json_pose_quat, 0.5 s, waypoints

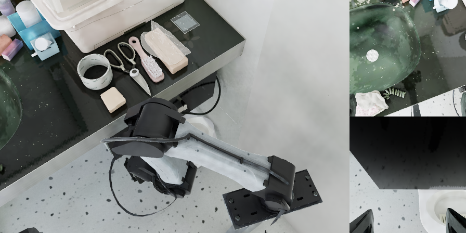R 266 14 71, 74 27 -62, 36 -93 1, 69. L 274 293 575, 49 1 -87, 0 -100 -1, 98. Camera -118 11 1023, 44 -13 -89, -28 -96 0
{"right": {"position": [0.266, 0.014, 0.071], "rotation": [0.073, -0.884, -0.166, -0.430], "gripper": 0.069}, "left": {"position": [0.274, 0.293, 0.575], "rotation": [0.007, -0.967, 0.004, -0.255], "gripper": 0.098}}

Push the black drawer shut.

{"right": {"position": [0.255, 0.009, 0.081], "rotation": [0.075, -0.887, -0.158, -0.429], "gripper": 0.098}}
